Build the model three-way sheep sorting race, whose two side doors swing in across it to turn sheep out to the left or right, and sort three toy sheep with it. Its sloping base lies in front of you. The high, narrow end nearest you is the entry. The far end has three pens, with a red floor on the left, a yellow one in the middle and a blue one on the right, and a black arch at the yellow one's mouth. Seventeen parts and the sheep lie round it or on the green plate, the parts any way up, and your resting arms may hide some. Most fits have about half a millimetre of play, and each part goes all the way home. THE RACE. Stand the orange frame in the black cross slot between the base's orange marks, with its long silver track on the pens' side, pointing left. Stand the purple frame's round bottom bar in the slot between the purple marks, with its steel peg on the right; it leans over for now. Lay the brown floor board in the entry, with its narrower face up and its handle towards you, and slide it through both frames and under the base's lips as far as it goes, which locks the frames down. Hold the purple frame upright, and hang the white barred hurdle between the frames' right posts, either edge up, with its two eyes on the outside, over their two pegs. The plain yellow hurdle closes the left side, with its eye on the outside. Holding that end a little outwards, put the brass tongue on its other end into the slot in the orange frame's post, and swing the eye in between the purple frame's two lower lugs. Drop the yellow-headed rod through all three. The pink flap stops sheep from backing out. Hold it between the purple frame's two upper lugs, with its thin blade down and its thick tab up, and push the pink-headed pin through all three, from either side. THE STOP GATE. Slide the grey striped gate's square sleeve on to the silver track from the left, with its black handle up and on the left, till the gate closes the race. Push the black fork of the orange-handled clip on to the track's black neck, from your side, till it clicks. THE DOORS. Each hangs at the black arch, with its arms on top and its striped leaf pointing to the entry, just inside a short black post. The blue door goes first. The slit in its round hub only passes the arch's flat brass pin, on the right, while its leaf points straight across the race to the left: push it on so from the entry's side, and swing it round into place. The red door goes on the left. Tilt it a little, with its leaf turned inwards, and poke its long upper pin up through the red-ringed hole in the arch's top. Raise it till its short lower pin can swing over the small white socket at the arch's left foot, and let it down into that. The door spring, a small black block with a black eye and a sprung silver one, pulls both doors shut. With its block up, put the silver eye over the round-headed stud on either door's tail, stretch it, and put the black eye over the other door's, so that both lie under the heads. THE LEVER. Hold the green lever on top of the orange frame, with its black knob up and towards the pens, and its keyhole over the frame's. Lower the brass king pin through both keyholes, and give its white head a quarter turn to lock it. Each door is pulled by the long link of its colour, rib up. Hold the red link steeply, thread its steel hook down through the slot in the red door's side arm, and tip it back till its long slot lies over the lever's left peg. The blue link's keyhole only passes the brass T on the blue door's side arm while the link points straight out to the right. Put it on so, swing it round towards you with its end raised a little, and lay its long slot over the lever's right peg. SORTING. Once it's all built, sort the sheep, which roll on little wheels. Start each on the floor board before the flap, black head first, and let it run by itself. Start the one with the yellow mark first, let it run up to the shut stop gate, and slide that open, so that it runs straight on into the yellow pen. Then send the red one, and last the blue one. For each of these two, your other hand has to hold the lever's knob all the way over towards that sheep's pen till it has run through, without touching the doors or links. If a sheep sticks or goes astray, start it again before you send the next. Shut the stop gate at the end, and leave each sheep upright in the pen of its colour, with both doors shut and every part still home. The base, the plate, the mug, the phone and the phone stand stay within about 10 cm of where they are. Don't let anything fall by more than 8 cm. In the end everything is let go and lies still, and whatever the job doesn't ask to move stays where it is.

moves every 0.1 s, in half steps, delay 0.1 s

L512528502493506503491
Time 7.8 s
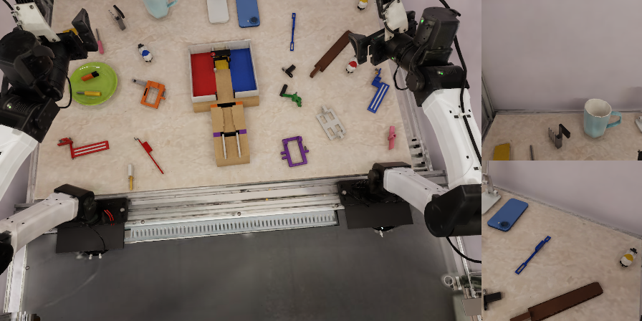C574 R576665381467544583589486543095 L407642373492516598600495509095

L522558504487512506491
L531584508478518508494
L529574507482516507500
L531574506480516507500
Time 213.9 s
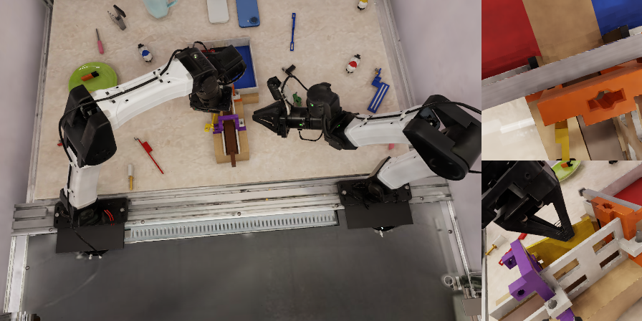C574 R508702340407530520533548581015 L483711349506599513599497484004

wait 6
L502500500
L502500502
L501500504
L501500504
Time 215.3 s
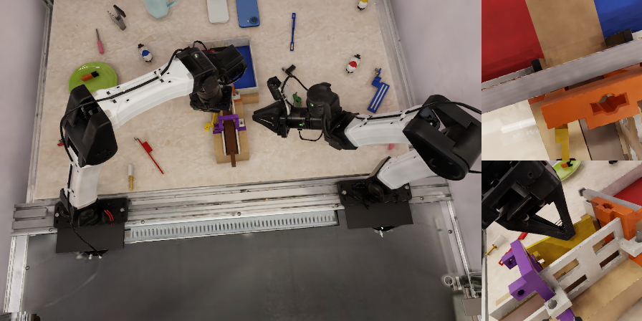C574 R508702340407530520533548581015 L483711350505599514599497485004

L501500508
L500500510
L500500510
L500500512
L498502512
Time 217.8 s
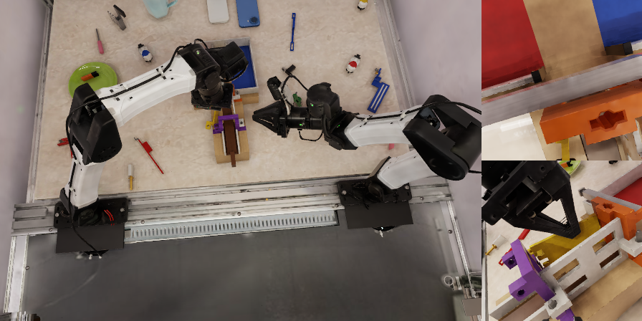C574 R508702340407530520533548581015 L483711351504599512599498486004

L500502498502492502497
L501502496502492502497
L504502499502492502497
L507502497501494504497
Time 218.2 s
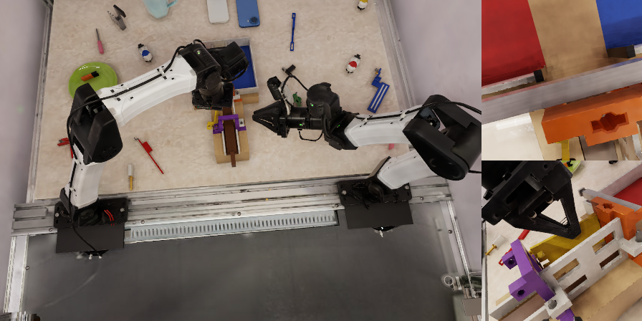C574 R508702340407530520533548581015 L483711351504599513600497491004

L505502497
L503502496
L501502496
L503502496
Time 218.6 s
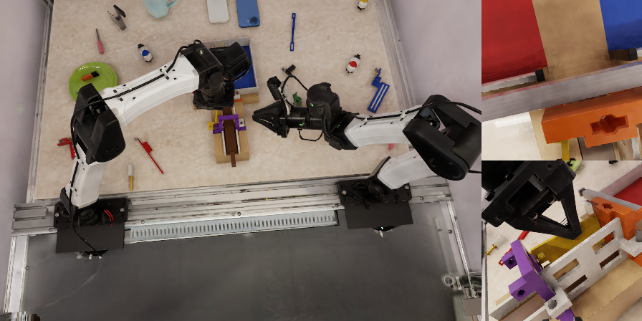C574 R508702340407530520533548581015 L484711351502599513600499494004

L503502496
L503502496
hold
hold
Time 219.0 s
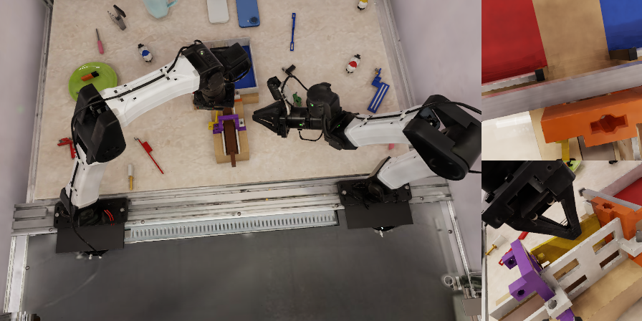C574 R508702340407530520533548581015 L484711351502599513600499493004

hold
L500502500
L498504502502498500497
L498504502
L498506500
L498506500500496502497
L498506500500494502497
L498506500500494502497
L500506500500492502497
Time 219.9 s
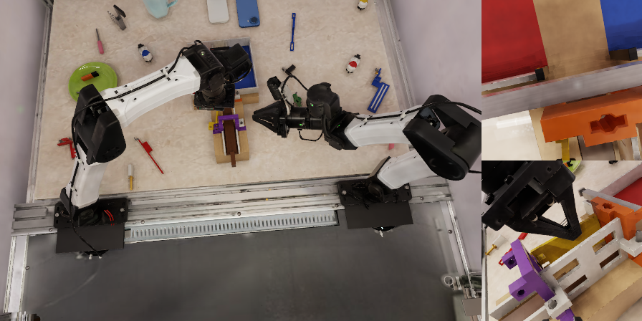C574 R508702340407530520533548581015 L484711351501599514600500494004

L500504498498494500497
L500504498498494502497
L500504498498494502497
L502502500498494502497
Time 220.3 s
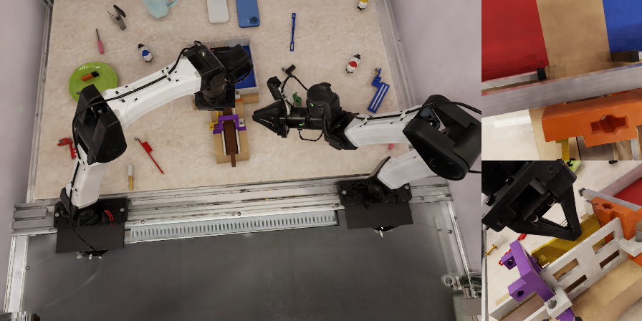C574 R508702340407530520533548581015 L484711351500599514600500497004

L502502498498494500497
L502502498500494500497
hold
hold
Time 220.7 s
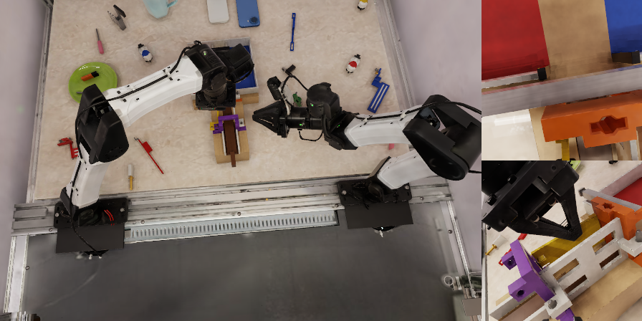C574 R508702340407530520533548581015 L484711351499599514600501498003

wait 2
L500502500500494500497
L500502500500492500497
L500502500500492500497
L500502500500492502497
L500502502500492502497
hold
